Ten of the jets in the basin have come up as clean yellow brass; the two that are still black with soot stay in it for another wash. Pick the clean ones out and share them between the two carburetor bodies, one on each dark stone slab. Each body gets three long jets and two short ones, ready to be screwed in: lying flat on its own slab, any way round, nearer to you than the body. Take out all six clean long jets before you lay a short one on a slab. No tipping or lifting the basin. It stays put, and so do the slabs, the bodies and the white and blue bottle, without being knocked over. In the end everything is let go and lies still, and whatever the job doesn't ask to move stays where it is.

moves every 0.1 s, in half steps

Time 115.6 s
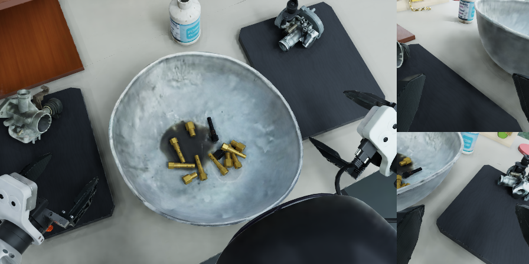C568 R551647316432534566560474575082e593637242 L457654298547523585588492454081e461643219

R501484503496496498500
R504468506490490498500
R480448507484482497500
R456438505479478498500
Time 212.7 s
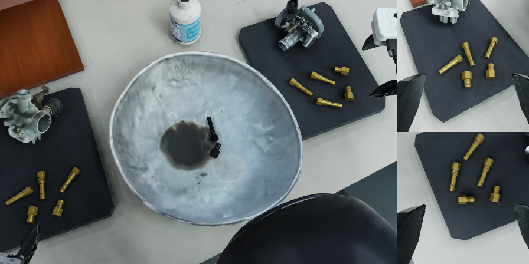C568 R569650336448586498500502600080e582606291 L438650277511558581599500487080e451611199

done
